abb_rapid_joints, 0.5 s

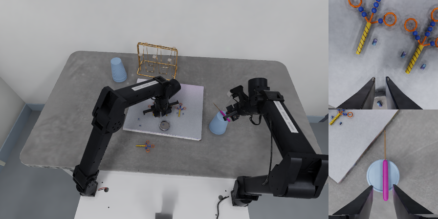R joints -1 76 63 -52 -15 -30, 311 -264 166, 39 25 -89, 54 -84 0, 23. L joints -39 127 104 -64 -6 -62, 351 36 45, 7 4 -100, 40 -92 -1, 12. Camera -166 2 853, 57 2 -82, 6 -100 2
T_ROB_R: MoveAbsJ [-1.4,76.3,63.1,-51.7,-15.2,-30.4], vmax, fine, tool0;
T_ROB_R: g_MoveTo 23.3;
T_ROB_L: MoveAbsJ [-39.0,127.4,104.3,-64.0,-5.6,-62.3], vmax, fine, tool0;
T_ROB_L: g_MoveTo 11.5;

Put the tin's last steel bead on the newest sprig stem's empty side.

T_ROB_R: g_MoveTo 24.0;
T_ROB_L: MoveAbsJ [-44.6,126.0,103.1,-67.9,-7.2,-99.4], vmax, fine, tool0;
T_ROB_L: g_MoveTo 11.0;
